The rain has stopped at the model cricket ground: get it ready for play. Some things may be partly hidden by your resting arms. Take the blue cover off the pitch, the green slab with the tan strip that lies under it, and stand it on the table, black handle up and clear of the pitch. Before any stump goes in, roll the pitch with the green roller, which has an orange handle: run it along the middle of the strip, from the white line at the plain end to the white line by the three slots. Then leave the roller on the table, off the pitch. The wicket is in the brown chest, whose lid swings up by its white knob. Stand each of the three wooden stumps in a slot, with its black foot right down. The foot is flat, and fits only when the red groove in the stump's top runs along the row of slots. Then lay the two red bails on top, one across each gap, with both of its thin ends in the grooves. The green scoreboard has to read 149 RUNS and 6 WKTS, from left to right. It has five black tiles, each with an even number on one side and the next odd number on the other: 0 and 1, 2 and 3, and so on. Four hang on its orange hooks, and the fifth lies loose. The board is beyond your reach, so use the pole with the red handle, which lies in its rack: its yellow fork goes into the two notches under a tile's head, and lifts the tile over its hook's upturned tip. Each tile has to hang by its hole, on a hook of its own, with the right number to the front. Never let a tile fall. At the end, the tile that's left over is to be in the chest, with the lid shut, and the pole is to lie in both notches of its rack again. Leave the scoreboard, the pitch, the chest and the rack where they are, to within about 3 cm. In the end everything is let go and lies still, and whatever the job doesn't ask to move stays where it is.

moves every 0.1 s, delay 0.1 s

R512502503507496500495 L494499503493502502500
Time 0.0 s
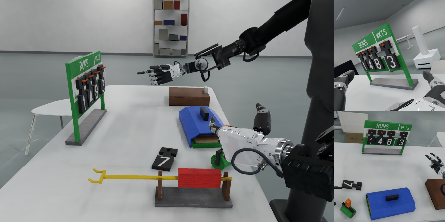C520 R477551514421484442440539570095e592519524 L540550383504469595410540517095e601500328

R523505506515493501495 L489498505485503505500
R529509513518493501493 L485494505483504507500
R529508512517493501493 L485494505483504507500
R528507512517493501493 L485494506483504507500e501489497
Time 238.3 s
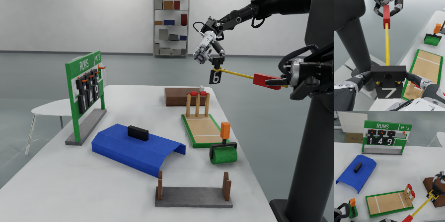C520 R549535489544551426414500449046e607484555 L578542440453541578587507549020e594498331

L497497504
L500496503
L500493502e493490502
L500494501e493490502
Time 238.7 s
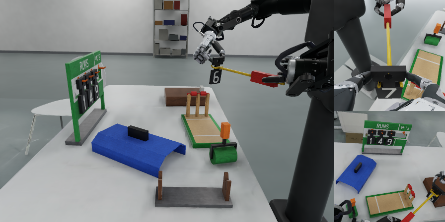C520 R549535489544551426414500449046e607484555 L578541441454541578587506549020e591497331

L497495501
hold
hold
hold
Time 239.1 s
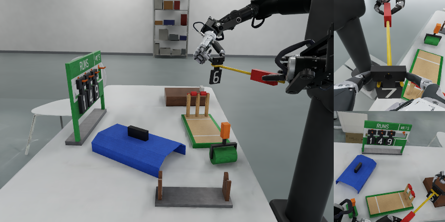C520 R549535489544551426414500449046e607484555 L577540441453540579587507549020e590495332

R500500500500500500514
R500500500500500500511
R500500500500500500507
hold
hold
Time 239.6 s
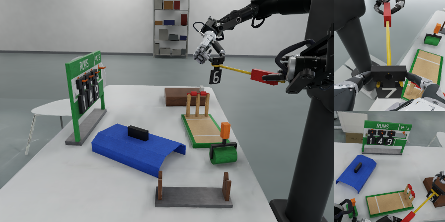C520 R549535489544551426414500449047e607484555 L578540441453540579587507549020e590495332

hold
R500500500500500500522
R500500500500500500522
R500500500500500500511
hold
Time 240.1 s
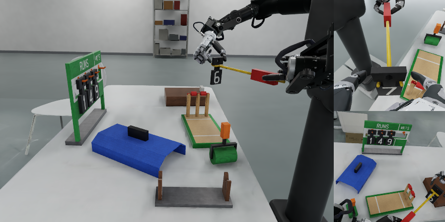C520 R549535489544551426414500449064e607483556 L578540441453540579587507549020e590495332

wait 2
R497490505
R494481510
R490476512
R491476512
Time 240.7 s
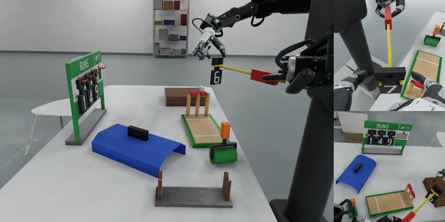C520 R548529492544550426414501449065e608482556 L578540441453540579587507549020e590495332

R494485507
R497495503
hold
hold
